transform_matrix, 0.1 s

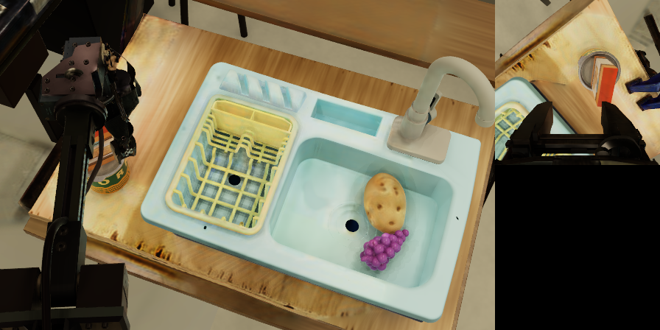R 323 154 121, 0 1 -100, 55 84 1, 50. Camera 20 -152 798, 43 18 -89, 38 -92 0
matrix: -0.838 0.546 0.003 0.323 0.546 0.838 0.014 0.154 0.005 0.014 -1.000 0.121; gripper: 0.050

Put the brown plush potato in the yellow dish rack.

matrix: -0.891 0.454 0.014 0.333 0.454 0.890 0.044 0.085 0.008 0.046 -0.999 0.117; gripper: 0.051
